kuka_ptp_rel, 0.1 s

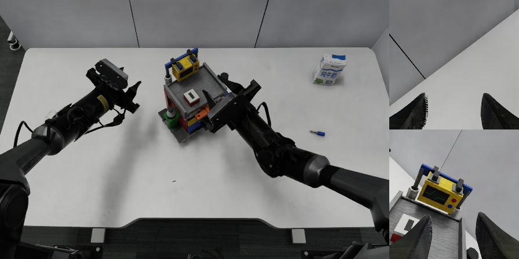R joints 42 91 -45 14 -35 -42, 374 -23 250, 82 55 -15, 54 -69 48, 40. L joints -8 93 -47 44 -21 -9, 440 195 184, 82 -35 -46, -53 -78 -34, 48. Camera -14 16 840, 43 1 -90, 2 -100 0

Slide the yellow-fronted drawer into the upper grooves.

R: PTP_REL {A1 0.11, A2 -0.46, A3 1.25, A4 0.05, A5 -1.23, A6 -2.34}
R: GRIP(36.2)
L: PTP_REL {A1 0.26, A2 0.38, A3 1.12, A4 2.01, A5 -2.50, A6 -1.34}
L: GRIP(48.7)
